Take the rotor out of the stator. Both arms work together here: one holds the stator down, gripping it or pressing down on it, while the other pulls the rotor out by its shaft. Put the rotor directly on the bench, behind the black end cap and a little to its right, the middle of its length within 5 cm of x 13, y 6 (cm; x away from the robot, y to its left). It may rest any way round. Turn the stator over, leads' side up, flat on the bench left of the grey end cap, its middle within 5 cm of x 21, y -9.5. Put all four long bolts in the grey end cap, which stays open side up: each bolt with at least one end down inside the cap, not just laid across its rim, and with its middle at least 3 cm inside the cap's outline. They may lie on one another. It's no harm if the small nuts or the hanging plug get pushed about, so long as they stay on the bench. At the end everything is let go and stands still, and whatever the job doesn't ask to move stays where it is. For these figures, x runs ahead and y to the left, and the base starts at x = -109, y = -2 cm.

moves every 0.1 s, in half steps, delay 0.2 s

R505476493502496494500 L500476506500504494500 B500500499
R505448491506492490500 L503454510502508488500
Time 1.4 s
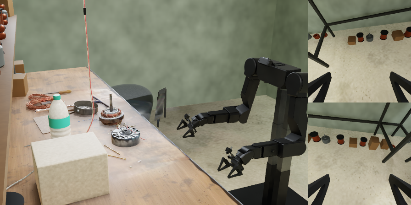C520 R544750783416551479467484593099e653728830 L594751657423553464466514593099e707728691

R511386476509484488500 L498392516502516484500
R513344471513476484500 L495350519500520477500
R502304462513474490500 L478310517498524484500
R502302462513474490500 L479310522499526485500
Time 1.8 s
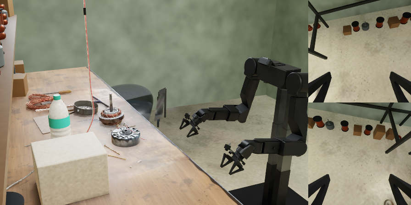C520 R552742780433571477454485588099e647726831 L597741662435571474477514596099e703726685

R511316459511472487500 L488326521498524482500
R513326466514474486500 L489332522499522480500
R512330468515474484500e258166683 L493334519496524477500e442168196
R524344505540470479500e292112649 L520344497481526460500e441118254
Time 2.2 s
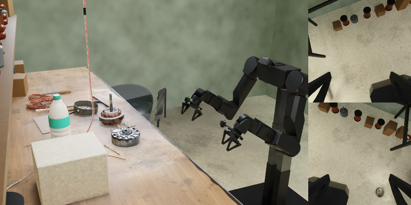C520 R554708768451580466437494577099e622707836 L593708672441581496497504600099e688706664

R530348499535472475500e361152566 L521342502487522463500e443162364
R535348488528472479500e419210516 L513346516492522471500e456228442
R525364486517472485500e463292496 L508364514494520487500e479314481
R509382482505476491500 L501386513499514497500
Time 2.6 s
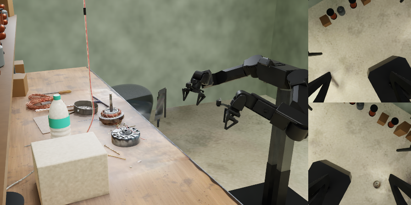C520 R561681763475593472419496559099e593660851 L596680677463593503518504598099e678657632

R510420474494478487500 L506418517506510500500
R509434465490476492500 L503422520509510510500e511446500
R514438452481474495500e497460486 L505426526511510521491e526458495
R511432450472474500500e499462491 L509434521507506531491
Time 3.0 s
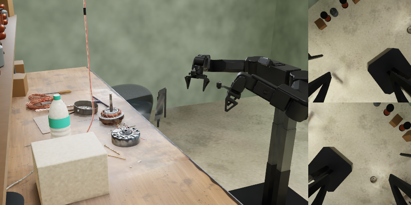C520 R566664758488594468408502540099e589636850 L597661683464592511529500596099e676636630

R509458461471474502500 L521460529512506535490
R513480456468472500500 L522470537516508543495
R514486452461470502500e499520502 L529492537517506545491e560530483
R516500448457470500500e498532499 L531504536518504548494e561538485
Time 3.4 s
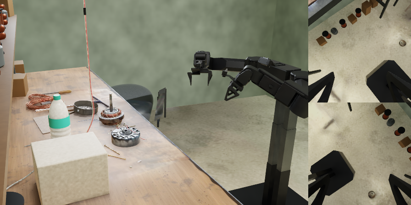C520 R570653748496584446402506517099e588634848 L598650687439577520532501595085e683634628

R512508458459472501500 L535504537514506546491
R510514457460472499500 L533508536515506544494
R505504459465478502500 L528504532512504535493
R504500463470482501500 L525506525509502527500
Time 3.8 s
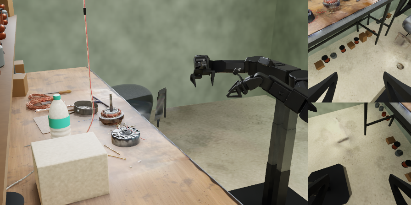C520 R576653737512562422401504488099e588641847 L601648694416546529533500594073e692641626

R500500477478488500500 L514500518505502519500
R493502484486494497500 L513506510503502508500
R492498493492498499500 L506500502
R491498496 L504504500
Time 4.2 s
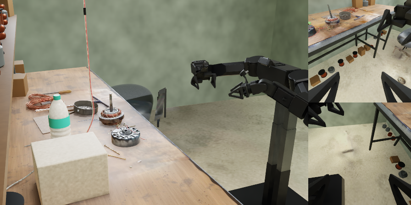C520 R578653732520549416403501477099e587647844 L604649697411533532534500594070e695646626

R492498499
R492498499
R492498499 L504502500
R494498498 L504500500
R494498498
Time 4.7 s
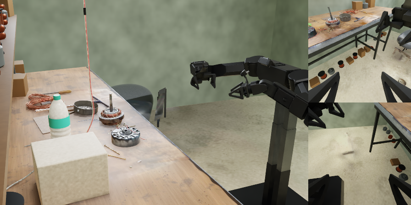C520 R578653731521548415403500476099e586648844 L604649698411532532534500594070e696646626

R496500499
R496500500
R496500500
hold
hold
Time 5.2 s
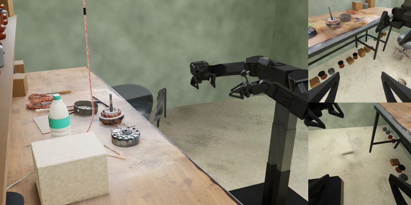C520 R578653731521547415403500476099e586648844 L604648697411531532533500594070e696646625

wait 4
B504502498
B509504496
B513506495
B517508494
B519509493
B519509493
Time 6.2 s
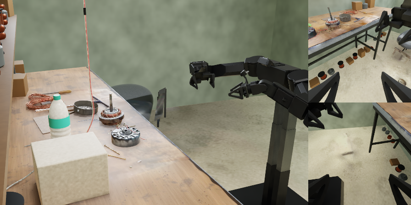C520 R575652731520547414403500477099e586648843 L602649697411532533534500594070e694646624

B519509493
B519509493
B519509493
B519509493
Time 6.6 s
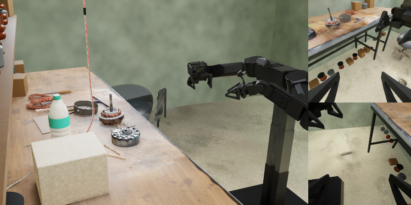C520 R572652729519547414402500479099e583648842 L598649695411532534536500593070e689646621

B519509493
B519509493
B519509493
B519509493
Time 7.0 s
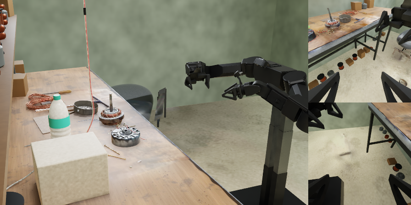C520 R567652728518547414402500480099e581648840 L593649693412532535537500593070e683646618

B519509493
B519509493
B519509494
B519509494
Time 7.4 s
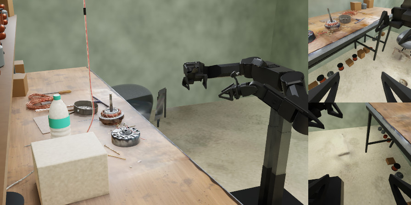C520 R563652726516547413402500482099e578648839 L588649691412532536538500592070e677646615

B519509493
B519510493
B519510493
B519510493
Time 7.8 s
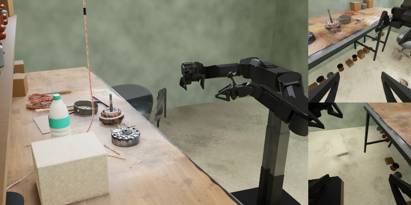C520 R559652725515547413402500483099e576648837 L585649690413532537539500592070e672646612

B519509493
B518509493
B518509493
B518509493
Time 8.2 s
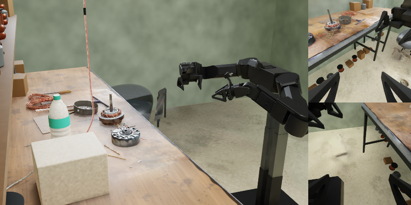C520 R555652724514547413401500484099e573648836 L580649688413532539541500591070e666646610

B519509494
B519509494
B519509493
B519509493
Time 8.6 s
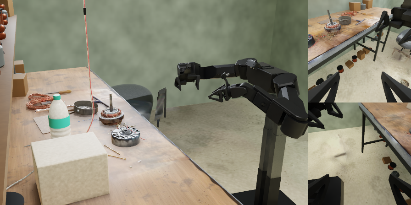C520 R551652723513547413401500486099e571648834 L575649687414532540542500591070e661646607

B519509493
B519509493
B519509493
B519509493
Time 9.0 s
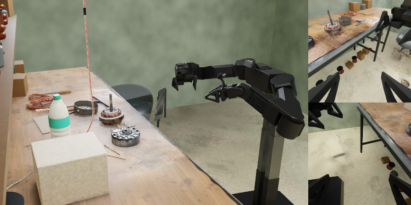C520 R547652721512547413401500487099e568648833 L571649685414532541543500590070e655646604

B519510493
B519510493
B519510493
B519509494
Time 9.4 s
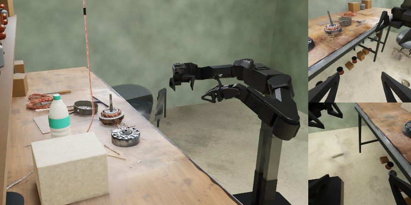C520 R543652720510547412401500488099e566648831 L566649684415532542545500589070e649646602

B518509494
B518509493
B518509493
B519509493
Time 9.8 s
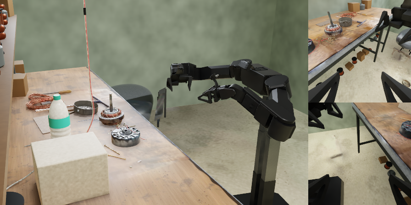C520 R539652719509547412401500490099e563648830 L561649682416532543546500589070e643646599

B519509493
B519509493
B519509493
B519510493
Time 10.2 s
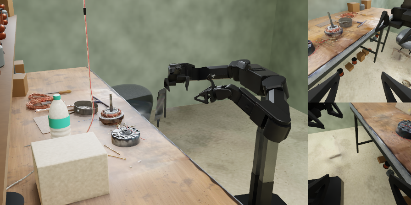C520 R534652718508547412400500491099e560648828 L556649681416532545547500588070e637646596

B519510493
B519510494
B519509493
B518509493
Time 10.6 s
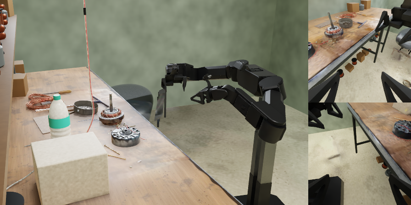C520 R530652717507547412400500493099e558648827 L551649680417532546549500587070e631646594

B518509493
B518509493
B519509493
B519509493
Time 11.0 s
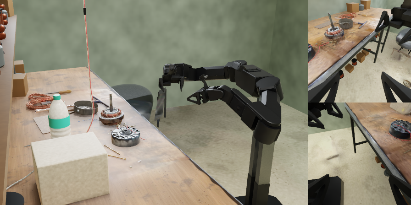C520 R526652716505547412400500494099e555648826 L547649679418532547550500587070e625646592

B519509493
B519510493
B519510493
B519510494
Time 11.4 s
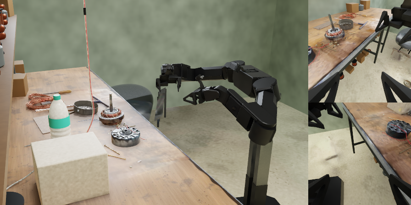C520 R522652716504547412400500496099e552648825 L542649678418532548551500586070e619646589

B519509494
B518509493
B518509493
B518509493
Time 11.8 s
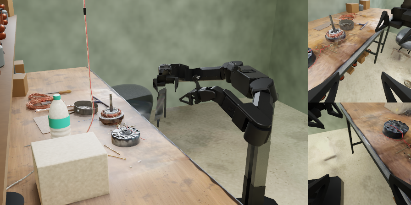C520 R518652715503547412400500497099e550648823 L538649676419532549552500585070e614646588

B518509493
B519510493
B519510493
B519510493
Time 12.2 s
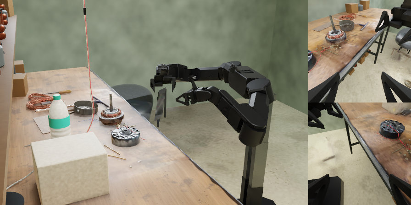C520 R513652714502547412400500498099e547648822 L532649676420532551553500585070e607646585

B519509493
B519509493
B519509494
B518509494
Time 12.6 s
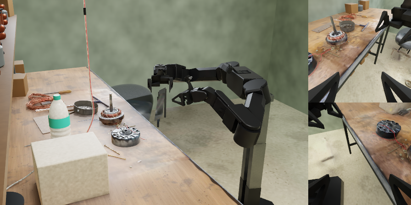C520 R509652714500547412400500500099e544648821 L528649675420532552555500584070e601646583

B518510493
B518510493
B518510493
B519509493
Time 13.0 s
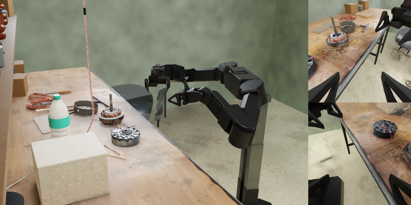C520 R505652713499547412400500501099e542648820 L523649674421532553556500583070e595646582

B519509493
B519509493
B519509493
B519510493
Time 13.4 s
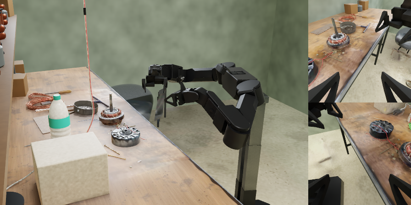C520 R501652713498547412400500502099e539648819 L519649673422532554557500582070e589646580

B518510493
B518510493
B518509493
B519509494
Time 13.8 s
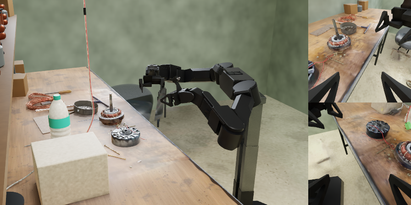C520 R496652712497547412400500504099e536648818 L513649672423532555558500581070e582646578

B519509494
B519509493
B519510493
B518510493
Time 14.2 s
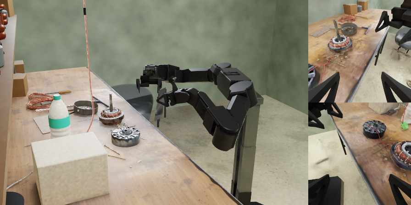C520 R492652712496547412400500505099e534648817 L509649672423532556559500581070e577646577

B518510493
B518509493
B518509493
B519509493
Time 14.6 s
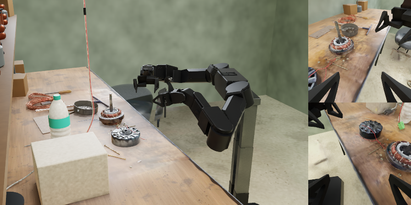C520 R488652711494547412400500507099e531648816 L504649671424532557560500580070e571646575

B519509493
B519510493
B519510493
B518510493
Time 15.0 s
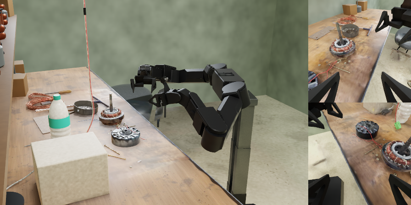C520 R484652711493547412400500508099e528648816 L499649671425532558561500579070e565646574

B518510494
B518509494
B518509493
B519509493
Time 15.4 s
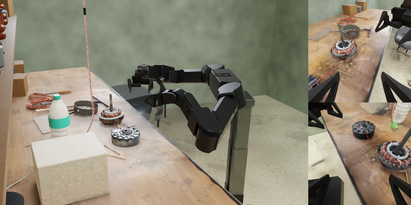C520 R479652711492547412400500510099e525648815 L494649670426532559563500578070e558646572

B519509493
B519510493
B519510493
B518510493
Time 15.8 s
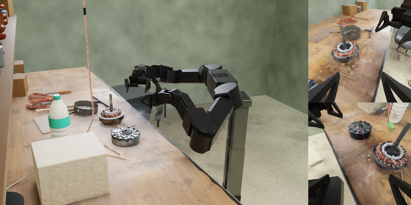C520 R475652711490547412401500511099e522648814 L489649670427532560564500577070e551646571

B518510493
B518509493
B518509493
B518509493
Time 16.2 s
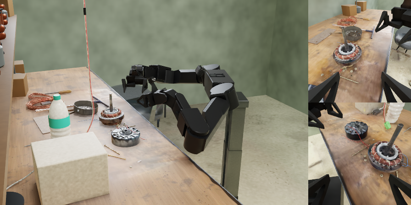C520 R470652711489547413401500512099e519648813 L484649670428532561565500576070e545646570

B518509494
B518510494
B519510493
B519510493
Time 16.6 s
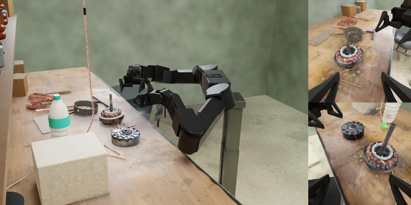C520 R467652711488547413401500514099e517648812 L480649670428531562566500575070e540646569

B519510493
B519509493
B518509493
B518509493
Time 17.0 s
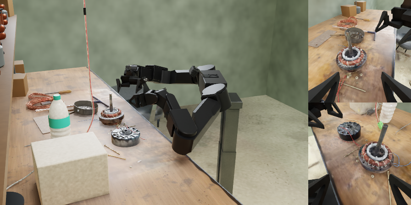C520 R462652711487547413401500515099e514648812 L475649669429532563567500575070e533646568

B518509493
B518510493
B518510493
B518510493
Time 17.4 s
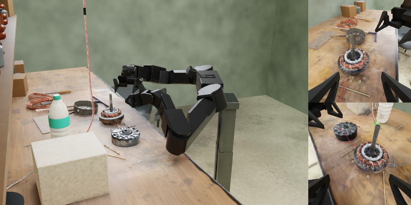C520 R458652711485547413401500517099e511648811 L469649669430531564568500573070e526646567

B518510493
B519509493
B519509493
B519509494
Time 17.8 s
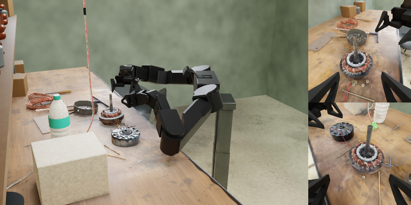C520 R453652711484547413402500518099e508648810 L465649669431531565569500572070e520646566

B514507496
B509505497
B505503499
hold
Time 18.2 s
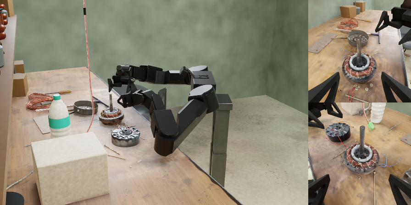C520 R449652711483547413402500519099e505648810 L460649669432531566570500572070e515646566

hold
hold
R497512486 L491504511
R494522474 L479510519502500500500
R491546446498498498500 L460518540504500502489
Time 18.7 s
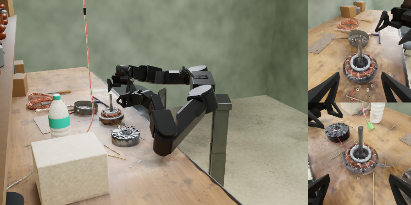C520 R449653711482547414402500520099e504649808 L460648669432531566570501572070e512647567

R486560429496498500500 L443528549504500502489
R487572423 L439534558504500498487
R488574427498496496500 L437532550502498498492
R489562447 L445528545502500498489
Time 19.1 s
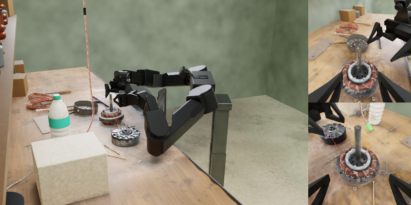C520 R446662699481545412402498520099e499654803 L451651678431527567570501571055e504651573

R492558462 L448526537502498498493e462528542
R495548484e497532482 L460522528500496498492e472524536
R500542492e501530490 L469520526500498498495
R500544500 L481506513500500500460
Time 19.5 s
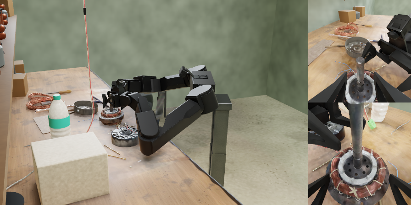C520 R444671691483544412402499518099e496661797 L443656687431526568570499571042e496655581

R498550504 L486506503500498500460
R496548506 L492502500500498500476
R497552508506502494500 L496504504498500500488
R497550508508504494500 L496502504498500500488
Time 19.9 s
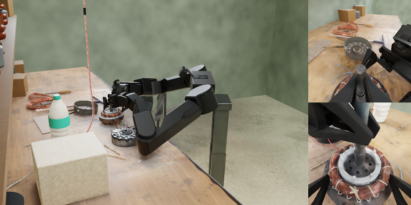C520 R444673691483540410402497518100e496664796 L440656688431526568570499571012e494656584

R497550508507504492500 L496502504500500500488
R496550506509504491495 L496490504
R496550506509504491495 L496482502502500502490
R497550508509504491500 L496458504506500508490
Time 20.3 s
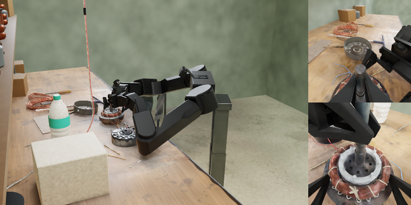C520 R445673691483539410402497518100e497665797 L440656688431526568570500571012e494656584

R497550508509504491506 L498444504506500508490
R497550508509504491500 L500414504506500508490
R496550506509504491500 L498384504507500512490
R496550506509504491500 L500352506507502518490
